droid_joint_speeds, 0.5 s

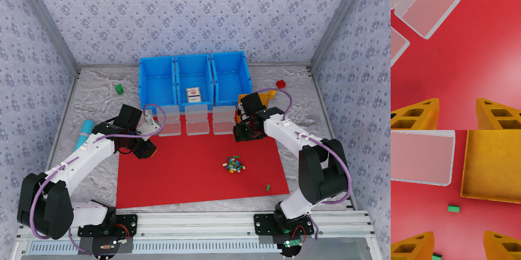R joints 19 90 59 -40 0 9, 319 -192 72, 30 10 -95, 18 -98 -5, 43. L joints -24 74 50 -43 10 21, 257 171 104, 29 -30 -91, -71 -71 1, 33. Camera -169 -5 950, 50 0 -86, -1 -100 -1

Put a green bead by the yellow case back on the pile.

[0.04, 0.11, 0.07, -0.01, 0.00, 0.04, 0.57, 0.73, 0.00, -0.01, -0.10, 0.44, 0.64, 0.65]
